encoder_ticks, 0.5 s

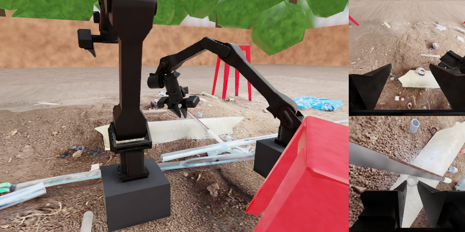R joints 35 138 114 -72 23 87, 400 -53 114, 14 -37 -92, -79 -60 12, 18. L joints 0 71 74 -44 0 0, 355 250 378, 76 0 -64, 0 -100 -1, 86. Camera -484 335 372, 90 -36 -26, -37 -93 0
2443,3620,3347,1229,2307,3041,18,2049,2851,2891,1550,2043,2050,86

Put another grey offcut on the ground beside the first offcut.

2473,3417,3138,1267,2299,3056,0,2049,2851,2891,1550,2043,2050,86
